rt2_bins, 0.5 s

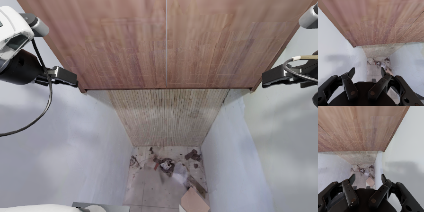R 351 -308 1765, 50 -3 -86, -1 -100 3, 89. L 351 301 1751, 49 0 -87, -3 -100 -2, 89. Camera 61 -20 2045, 60 7 -80, 7 -100 -4

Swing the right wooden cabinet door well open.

0 128 128 128 128 128 128 0 157 105 109 111 145 109 154
